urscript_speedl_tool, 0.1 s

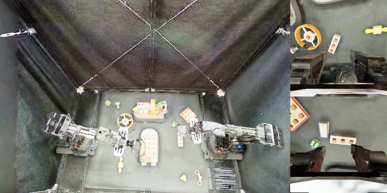R 294 1069 254, -13 99 5, 5 5 -100, 52. L -142 994 192, -4 98 19, -19 18 -96, 45. Camera 1228, 0 90 44, 100 0 0

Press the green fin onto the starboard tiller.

speedl(in_tool([-0.016, -0.028, 0.024, 0.02, -0.05, -0.69]), a=5) # right
rq_move(0) # right
speedl(in_tool([-0.070, -0.027, 0.000, -0.08, 0.00, -0.70]), a=5) # left
rq_move(36) # left
